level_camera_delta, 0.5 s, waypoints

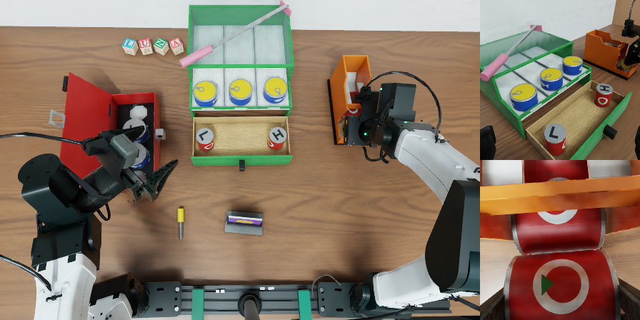R 314 720 331, -1 88 48, 100 0 2, 54. L -144 549 208, 69 20 70, 71 0 -70, 94. Camera 785, 2 95 32, 100 -3 0

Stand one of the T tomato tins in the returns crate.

R435418481517444453459 L500498501500499500501
